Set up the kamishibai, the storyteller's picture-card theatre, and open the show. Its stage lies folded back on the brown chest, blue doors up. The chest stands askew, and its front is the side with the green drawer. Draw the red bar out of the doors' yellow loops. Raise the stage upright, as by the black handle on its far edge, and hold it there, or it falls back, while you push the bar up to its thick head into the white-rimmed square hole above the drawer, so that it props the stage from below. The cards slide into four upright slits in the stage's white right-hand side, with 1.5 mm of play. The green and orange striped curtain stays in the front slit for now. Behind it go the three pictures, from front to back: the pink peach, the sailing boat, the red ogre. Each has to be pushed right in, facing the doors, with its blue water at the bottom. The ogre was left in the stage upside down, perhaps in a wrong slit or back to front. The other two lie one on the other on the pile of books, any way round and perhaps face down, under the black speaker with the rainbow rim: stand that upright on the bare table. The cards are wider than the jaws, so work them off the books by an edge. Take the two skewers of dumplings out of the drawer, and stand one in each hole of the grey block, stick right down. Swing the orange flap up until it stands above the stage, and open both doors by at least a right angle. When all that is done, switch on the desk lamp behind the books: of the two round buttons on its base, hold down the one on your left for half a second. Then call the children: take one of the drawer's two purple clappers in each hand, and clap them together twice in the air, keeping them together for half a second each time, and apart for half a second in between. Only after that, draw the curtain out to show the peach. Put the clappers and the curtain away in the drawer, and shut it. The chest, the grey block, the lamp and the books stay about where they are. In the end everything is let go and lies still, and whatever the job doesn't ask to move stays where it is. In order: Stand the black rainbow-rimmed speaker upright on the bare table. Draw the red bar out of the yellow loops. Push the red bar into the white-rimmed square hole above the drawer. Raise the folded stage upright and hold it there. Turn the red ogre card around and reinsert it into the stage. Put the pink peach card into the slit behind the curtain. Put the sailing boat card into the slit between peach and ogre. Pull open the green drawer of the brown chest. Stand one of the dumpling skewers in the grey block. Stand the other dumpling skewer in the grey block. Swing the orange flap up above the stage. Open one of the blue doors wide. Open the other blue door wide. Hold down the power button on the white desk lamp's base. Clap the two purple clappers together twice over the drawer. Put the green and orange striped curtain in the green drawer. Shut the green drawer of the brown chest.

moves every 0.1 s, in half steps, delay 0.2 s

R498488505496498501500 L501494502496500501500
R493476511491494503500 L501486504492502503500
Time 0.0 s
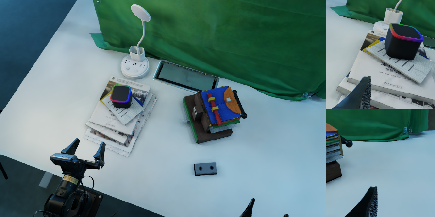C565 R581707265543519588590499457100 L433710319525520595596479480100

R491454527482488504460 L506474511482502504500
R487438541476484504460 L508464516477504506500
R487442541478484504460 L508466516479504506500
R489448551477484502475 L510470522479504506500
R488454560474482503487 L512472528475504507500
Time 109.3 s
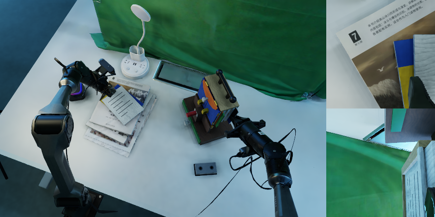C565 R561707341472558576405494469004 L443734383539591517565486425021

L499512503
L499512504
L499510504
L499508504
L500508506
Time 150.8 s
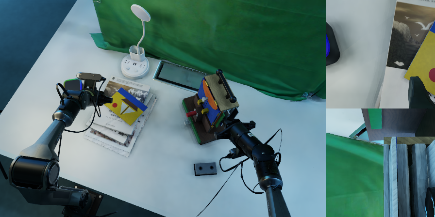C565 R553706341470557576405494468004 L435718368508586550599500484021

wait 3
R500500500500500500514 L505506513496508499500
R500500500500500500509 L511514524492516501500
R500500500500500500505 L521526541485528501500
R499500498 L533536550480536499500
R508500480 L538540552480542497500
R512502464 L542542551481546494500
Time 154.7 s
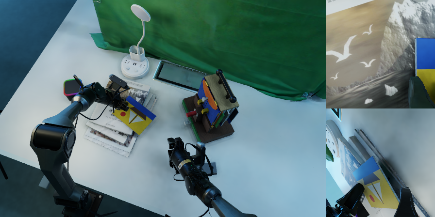C565 R502731324466562570504576435048 L456739371535590526577488437021

R443502525514484486500 L504504494
R439500526516482486500 L502504495
R449500523513486489500 L502504495
R464500519512490491500 L503504497
R471500515510492492500 L501504497
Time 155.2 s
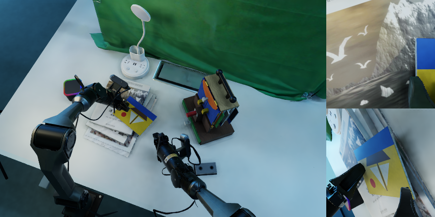C565 R490732329462559571517580442048 L457739370535590525576488437021

R476500511508492493500 L501504497
R478498510508492493500 L501502497
R482498509509494495500 L501502497
R484500508506494494500
R484500508507496495500
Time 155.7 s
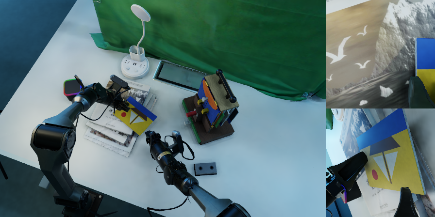C565 R483732331460558571523582447048 L457739370535590525576488437021

R484498508507496495500
R488498507505496496500
R494498506505496496500
R498496505
hold
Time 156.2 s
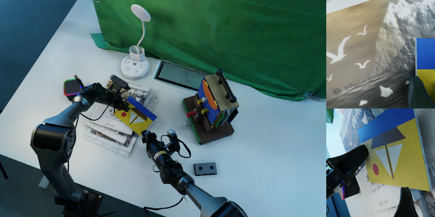C565 R480733332459557571526582449048 L457739370535590525576488437021

hold
hold
hold
R493508511
R487516522505498496500
R480524533505496496500
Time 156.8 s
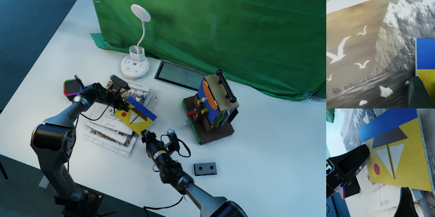C565 R480733332459557571526582450048 L457739370536590525576487437021

R478528538506496498500
R479526537
R481522535
R486518533
R490514531
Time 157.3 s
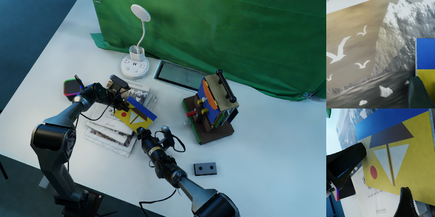C565 R475738337458556571530583452048 L457739370536590525576487437021

R497510522 L500496500
R502506512 L500492500
R506504504499502498470 L491472510502500495500
R505502502497500499470 L480452522508500493500
R507500502500502500483 L463436539515498488500
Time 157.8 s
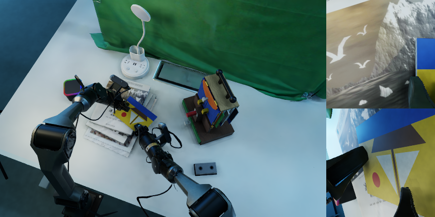C565 R472741342457555572529584454042 L457739370536590525577487437021

R507498502501502502500 L449422559522496486500
R508500499503502503500 L444416569528496484500
R508486499514502510489 L445416565529498485500
R508474497523500515489 L446420558529498487500
R505464496531500521490 L462438541523498494500
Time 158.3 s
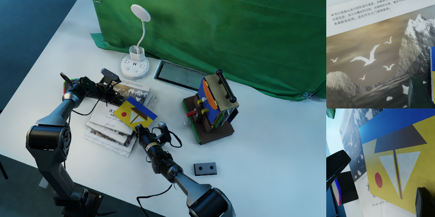C565 R472740343457552574528585456019 L450732376543585530577483438021

R505470490532500523494 L476452528516500498500
R505466490528500520491 L487462517513500500500
R504460488526500518494 L490466514511500500500
R504460488515498512500 L490468514511500500500
R505462485506498506500 L488470513511500500500
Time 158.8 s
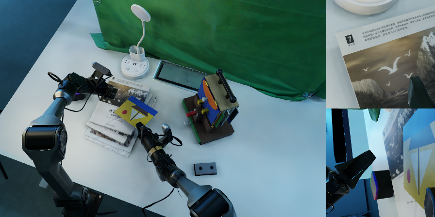C565 R473730344453527584515596477005 L446727381546581536576484437021

R502450489505498502500 L491474512509500501500
R501444491505500502498 L495484508
R501458491 L497492503
R504470492
R504474492
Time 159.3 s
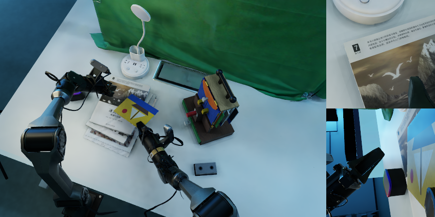C565 R474724342451523584512597481004 L445723382546579540576487436021

R503474490
R503470490
R503470490
R502476493
R500482494
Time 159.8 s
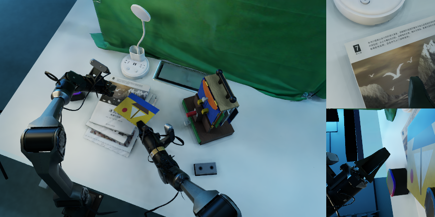C565 R474720342452523584512597481004 L445723383546579540576487437021

R500488494
R500488494
R501488496
R501488496
R501490496
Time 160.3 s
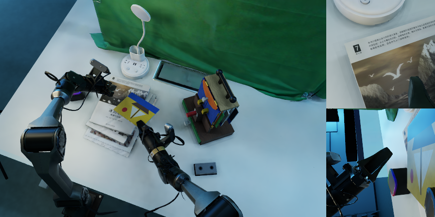C565 R474719341452523584513597480004 L445723383546579540576487437021

R501494497
hold
hold
hold
R508496504496502501498 L512494491501504502500
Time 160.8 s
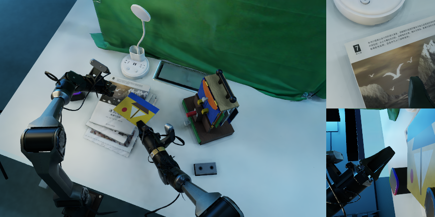C565 R475718341452523584513597481004 L445723383546579540576487437021

R515490507492504501498 L524490485499506503500
R527486509483508500498 L542482468500514506515
R536482511476510498498 L561478452498520507515
R538478512477510500498 L565478449498520507509
R532476507475506502498 L563476443499520509500
R526478501474504505498 L561476440501520508500
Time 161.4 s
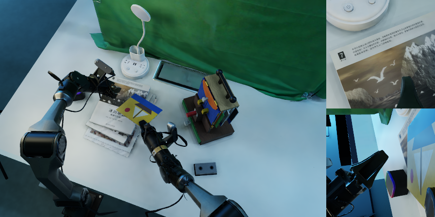C565 R478716341454531583512595472004 L451719378547580538572491431035

R525480498472502506498 L562476435502522510500
R523484492470502506498 L558476432502524510500
R520486491471500508498 L555476429502522512500
R519488487471500508498 L553476428502522512500
R512492493479500507498 L535486449501514508500
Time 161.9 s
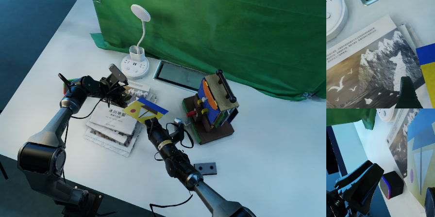C565 R483713340455543578510589456004 L462712368547582533562496422036

R513492489481500507498 L529486449503514508500
R514490486477500508498 L530484440503516509500
R517486481474500509498 L537478427506520511500
R519484476472498510498 L537478421508522510500
R520484474472498510498 L532482418509524512500
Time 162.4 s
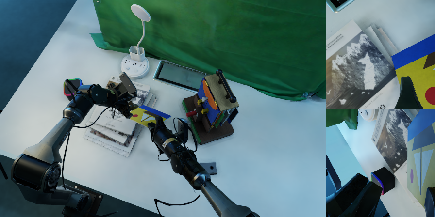C565 R486712336453555569505580440004 L471706354546584529550502414036

R520484472471498508498 L530486417509524512500
R518482468469500509498 L524492415510524511500
R521480463467500510498 L520498414514524510500
R520480461469500507498 L515502418514524510500
R522484456469498507498 L514502421517524507500
